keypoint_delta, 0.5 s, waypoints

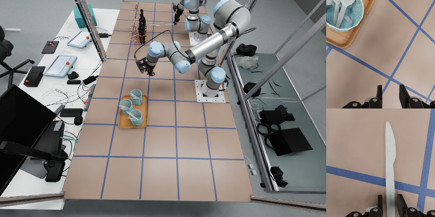R 189 1010 1819, -33 94 -8, -21 1 98, 24. L -88 789 752, -21 93 31, -50 -38 78, 27. Camera 1026, 4 87 49, 100 -4 0

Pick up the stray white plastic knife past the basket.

R499502501499501505501501497 L500500500502501496498498504
